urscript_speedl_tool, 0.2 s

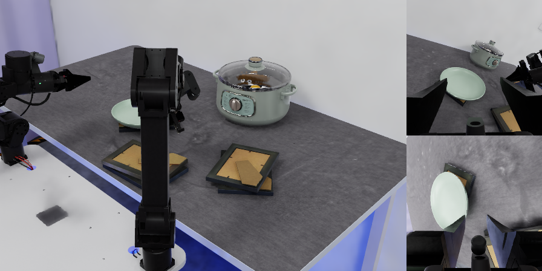R -103 666 1248, -12 79 61, 41 60 -69, 34. L -350 582 1312, 85 13 51, 51 -38 -77, 88. Camera 772, 0 50 86, 100 -1 0

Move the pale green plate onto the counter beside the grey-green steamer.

speedl(in_tool([-0.014, -0.106, 0.136, -0.12, -0.49, 0.07]), a=5) # right
rq_move(156) # right
speedl(in_tool([0.000, 0.000, 0.000, 0.00, 0.00, 0.00]), a=5) # left
rq_move(0) # left
